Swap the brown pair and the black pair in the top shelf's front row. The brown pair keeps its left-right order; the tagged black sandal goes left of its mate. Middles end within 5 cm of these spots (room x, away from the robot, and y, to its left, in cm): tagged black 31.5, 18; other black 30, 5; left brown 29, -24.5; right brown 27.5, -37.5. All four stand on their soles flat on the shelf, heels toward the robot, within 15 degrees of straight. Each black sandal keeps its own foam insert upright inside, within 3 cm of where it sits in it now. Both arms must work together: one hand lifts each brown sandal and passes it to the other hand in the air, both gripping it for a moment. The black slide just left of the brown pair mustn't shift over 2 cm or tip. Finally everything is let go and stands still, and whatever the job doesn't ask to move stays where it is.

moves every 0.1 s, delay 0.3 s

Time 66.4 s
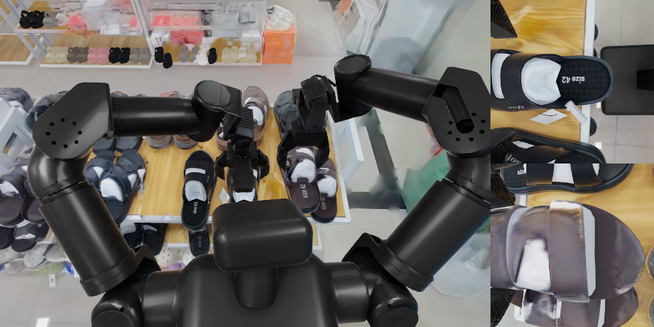C560 R541676345501596473600500505090e591587310 L498686343500600500400500497104e424593315

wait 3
L500506500
L501512500
L500516499
L499517499
L499517499
L500516499
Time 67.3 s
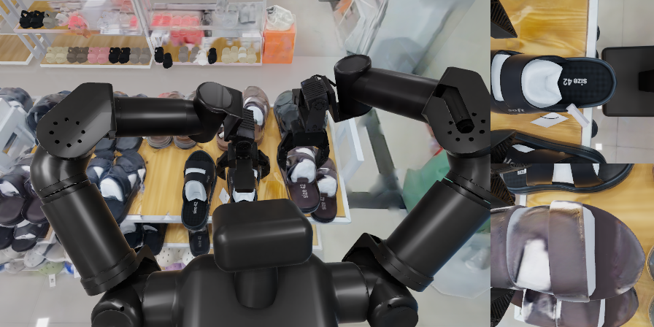C560 R541676345501596473600500505090e591587310 L499688344500600500400500497104e425594316

L500515498
L499516498
L499515498e498511506
L499513498e497511505
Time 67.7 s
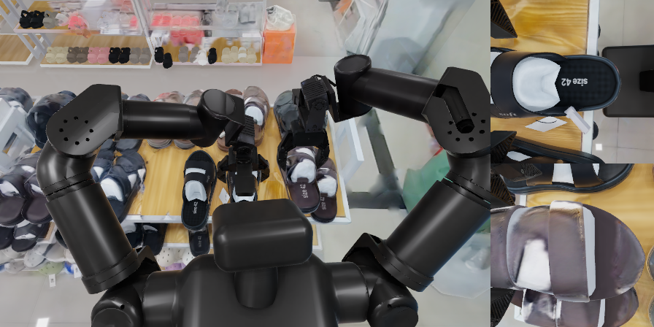C560 R541676345501596473600500505090e591587310 L499694344500600500400500497104e426596317

L500510497
L500506498
L500504499
L499502499500501500480
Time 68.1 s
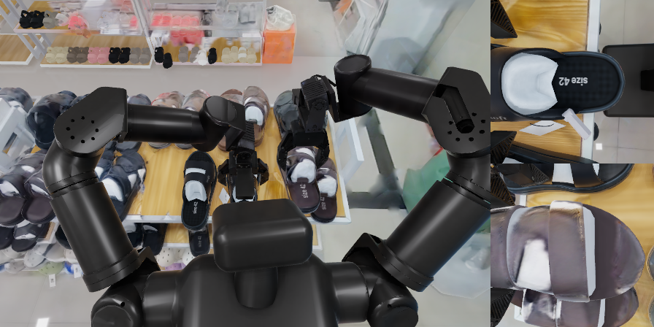C560 R541676345501596473600500505090e591587310 L499699344500600500400500497104e426599319

L499501499500501500480
L499500499500501500460
L500499499500500499468
L500497499500500500469
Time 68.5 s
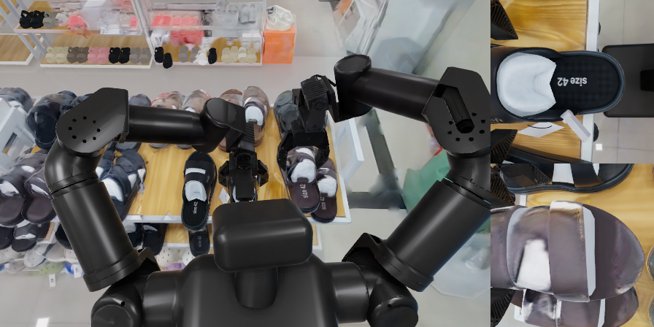C560 R541676345501596473600500505090e591587310 L499700344500600500400500497097e426600320

L500495499500500500469
L500491499e495502499
L500487500e494501498
L501485501
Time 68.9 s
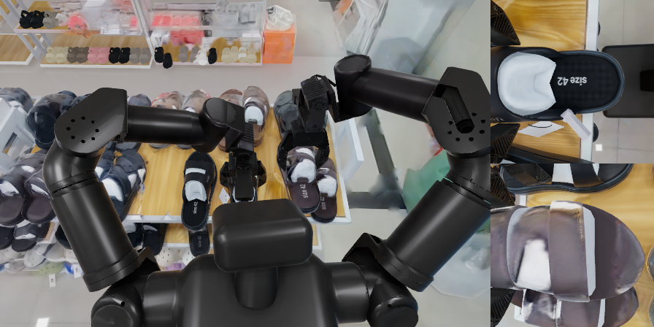C560 R541676345501596473600500505090e591587310 L498700344500600500400500497092e425600319

L501484501
L501481503
L501481502
L501482502
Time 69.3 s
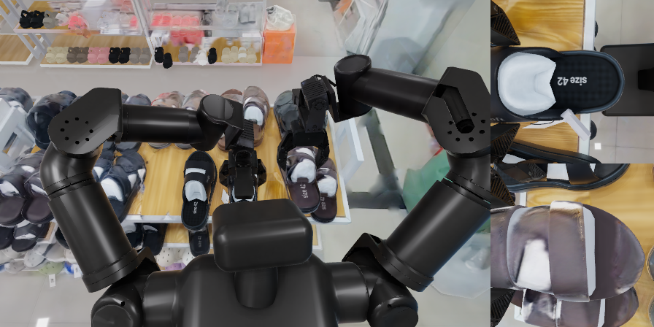C560 R541676345501596473600500505090e591587310 L498696343500600499400500498091e424600319

L501482503
L500481503
L500482503
L501483502
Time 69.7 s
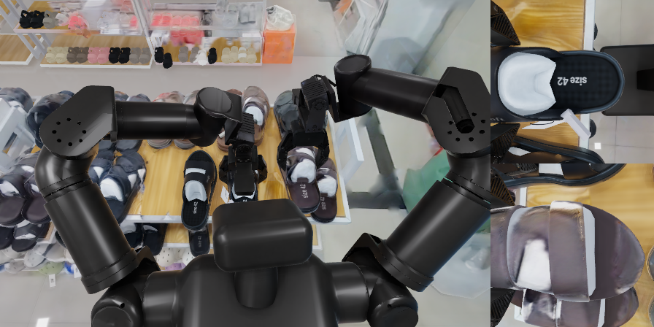C560 R541676345501596473600500505090e591587310 L498690343500600499400500498091e423598317

L501483502
L501482502
L500481503
L500481503
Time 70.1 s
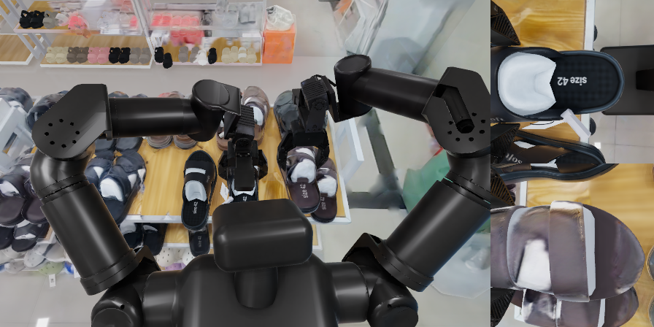C560 R541676345501596473600500505090e591587310 L498684343500600499400500498091e423596316

L501482502
L501482502
L500483502
L500485502
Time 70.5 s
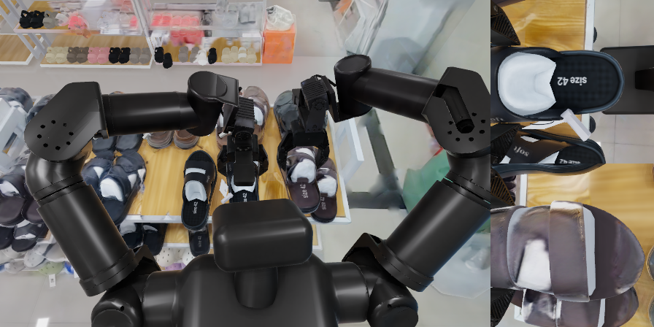C560 R541676345501596473600500505090e591587310 L498678343500600499400500498091e422594314

L501488502
L501492502
L500494502
L500496501
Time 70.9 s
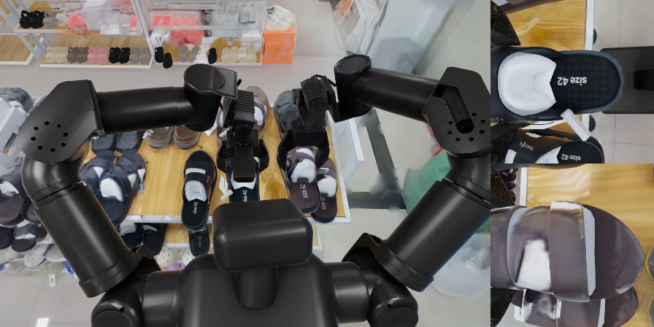C560 R541676345501596473600500505090e591587310 L498673343500600499400500498091e422592313

L501497501
L501497501
L500497501
L500498501
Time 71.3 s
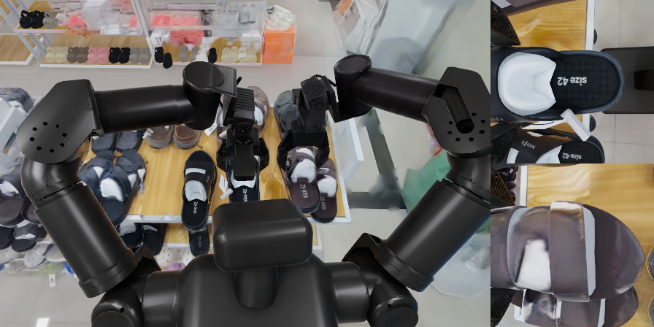C560 R541676345501596473600500505090e591587310 L498672343500600500400500498091e422592313

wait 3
L492499504e495500498
L470496513501500501490e482500491
L440495524503498502490e465500482
L414494527503496501490e451503472
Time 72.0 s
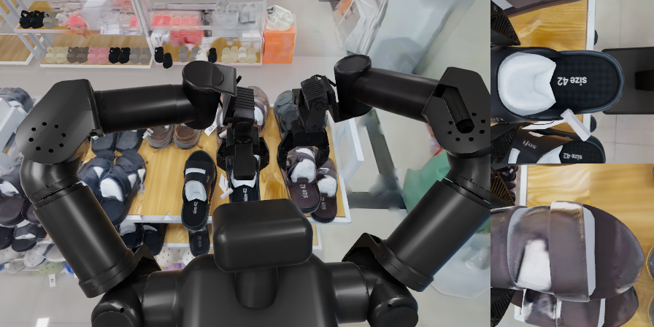C560 R541676345501596473600500505090e591587310 L498671344500600500400500498091e421592312

L398496520502496501490e444508464
L393501509501496500490e443514459
L400507495499497499490e448519458
L414512485498498498490e456522462
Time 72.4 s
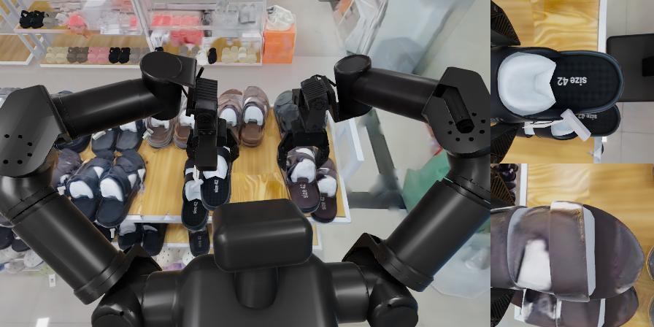C560 R541676345501596473600500505090e591587310 L472670351497600503400498498091e408593305

L436514483498499498490e467521469
L463510487498500498490e481515481
L486504494e493506492
L497501499
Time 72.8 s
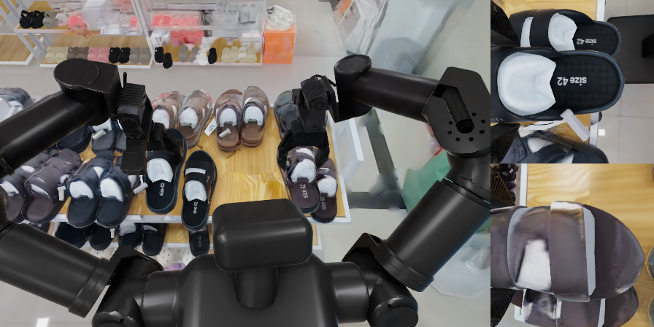C560 R541676345501596473600500505090e591587310 L435673347498600501400498497091e390599290

hold
hold
hold
hold
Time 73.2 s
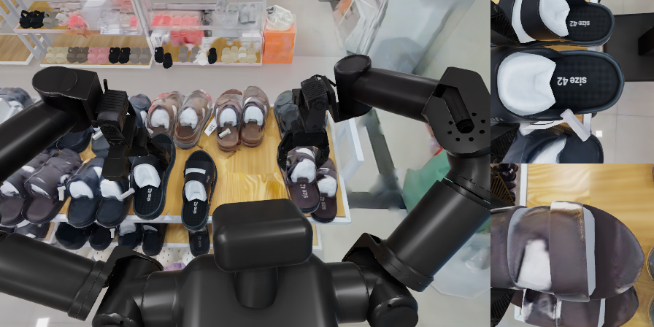C560 R541676345501596473600500505090e591587311 L429675345499600500400499497091e386603286

R496505500 L500502499
R493509500501500501490 L500503499
R492512499 L500507499
R491512499502500500490 L500511499
R491513500 L501514499
R491512499 L501515499
R491512500502499500490 L501516499
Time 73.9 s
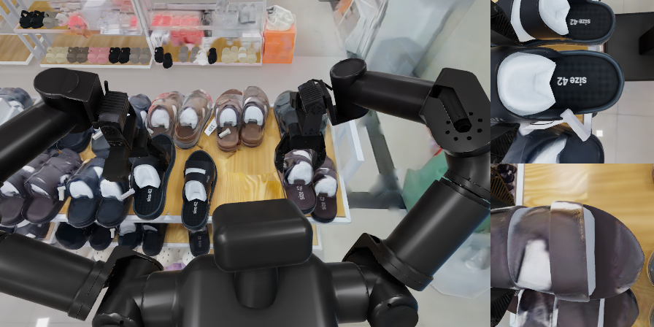C560 R538680344500597474600501504090e591588311 L428676345499600500400499497091e386603286

R491513499 L501516499
R491512499 L501516498
R491513499501499500490 L501516498
R491513500502499500490 L502516498
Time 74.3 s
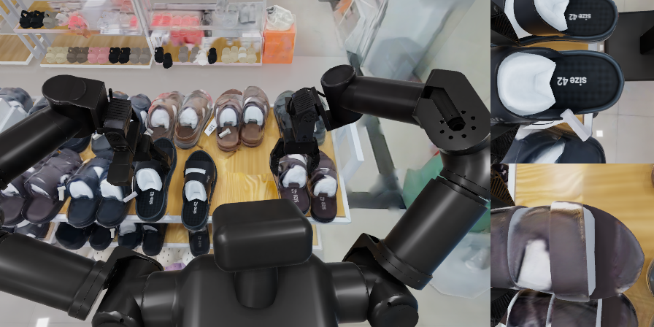C560 R535685344500597476600501504090e590588313 L428682345499600500400499497091e385605287

R492511499 L502515499
R494511500 L501515499
R495513500501500500490 L501515499
R497515500 L501516498
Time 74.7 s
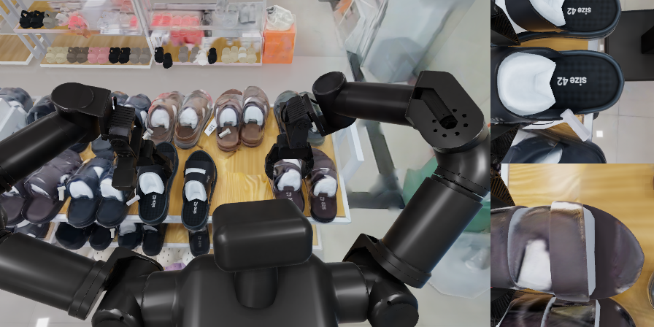C560 R532690344500597478600501505090e588590314 L428688345499600500400499497091e384608287

R498515499 L501516498
R499513499 L501514498
R499511499 L502511498
R499510500 L501510499
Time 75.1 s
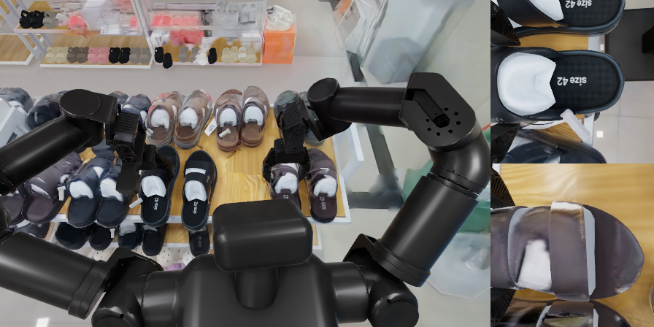C560 R531695344500598479600501504090e587591316 L428694345499600500400499497091e384610288

R499508500 L501508499
R500506500 L501506499
R500503500501499500514 L501503499500500500514
R500502500501499500514 L501502499500500500513
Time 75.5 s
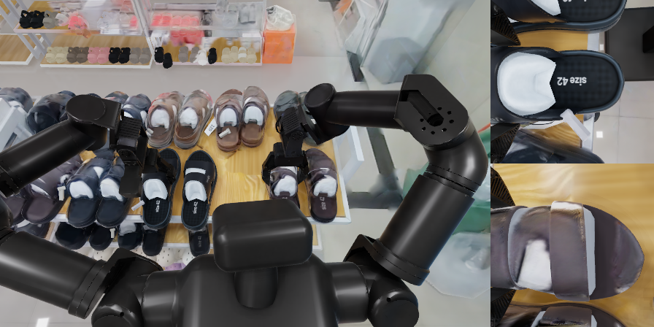C560 R530699344500598478600501504090e587593318 L428698345499600500400499497091e383611289

R500499501500500500512 L501499499500500500511
R500497502500500500506 L501498499500500500506
R500493503 L500494499
R500490503 L500490499
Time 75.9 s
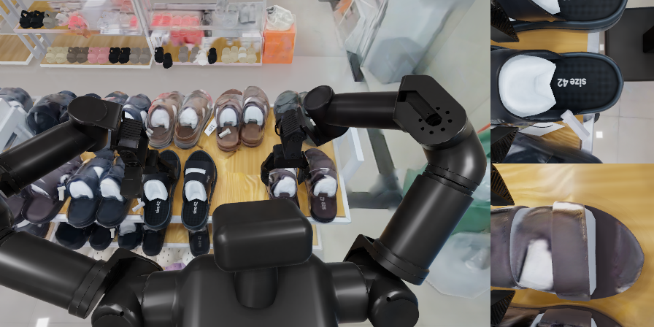C560 R530700344500598479600501505099e587593318 L429699345499600500400499497100e383612289

R499487504 L500487500
R499485504 L499486500
R500484505 L499485500
R500485505 L499485501
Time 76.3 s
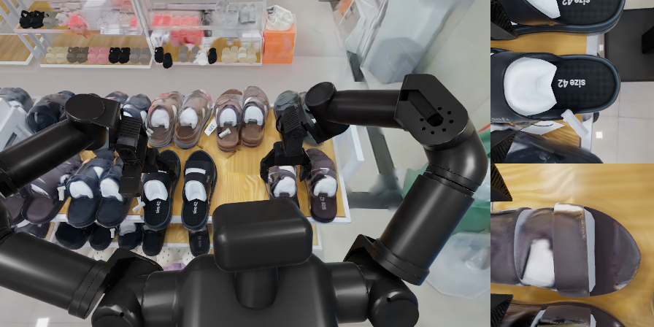C560 R531697344500598478600501505103e587592317 L429696345499600500400499497104e383611288

R499485505 L499486501
R499485505 L499486500
R500485505 L500486500
R500486504 L500486501
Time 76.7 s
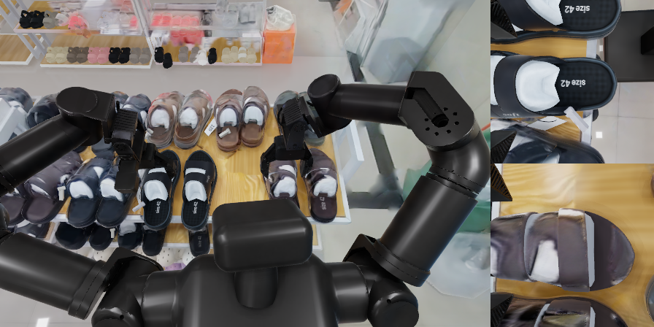C560 R530691346500598478600501505103e587591316 L429690345499600500400499497104e384609287

R499486504 L499487501
R499487504 L499488500
R499490504 L499491500
R500492503 L499493500
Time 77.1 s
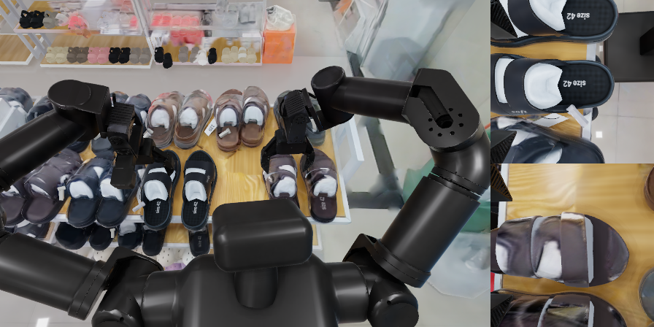C560 R531686347500598478600501505103e587589315 L429684345499600500400499497104e384606287

R500496501 L499497500
R500498501
hold
hold
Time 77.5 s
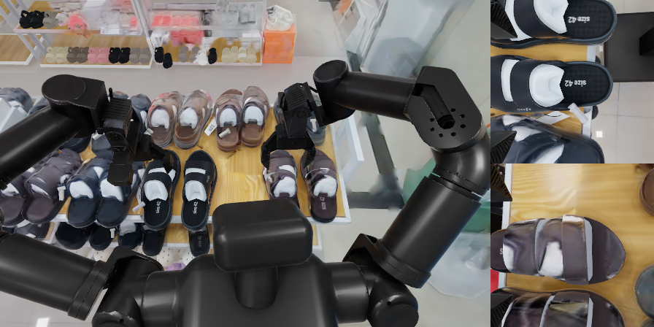C560 R530682348500598478600501505103e586588314 L429680345499600500400499497104e385605286

hold
hold
hold
hold
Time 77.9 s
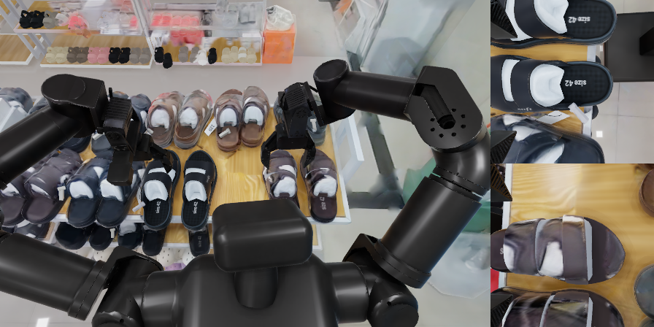C560 R530682348500598479600501505103e586588314 L429680345499600500400499497104e385605286

hold
hold
hold
hold
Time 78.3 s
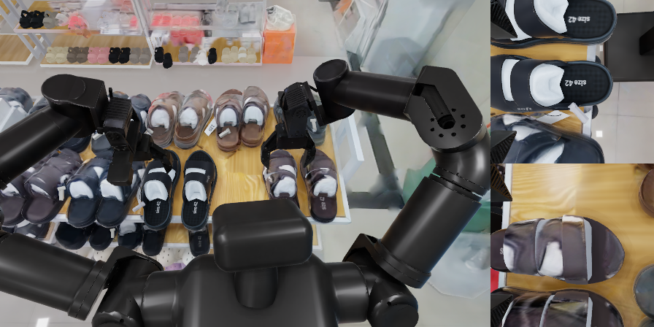C560 R530682348500598479600501505103e586588314 L429680345499600500400499497104e385605286

hold
hold
hold
hold
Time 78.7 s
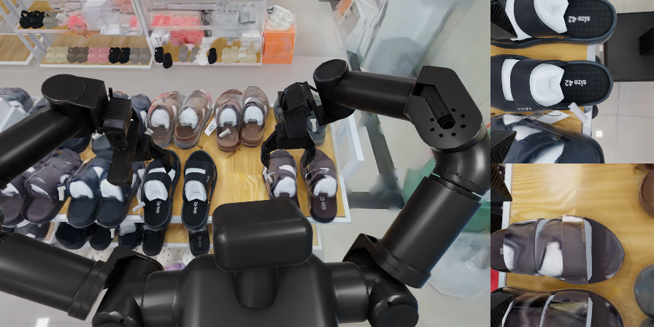C560 R530682348500598479600501505103e586588314 L429680345499600500400499497104e385605286

done
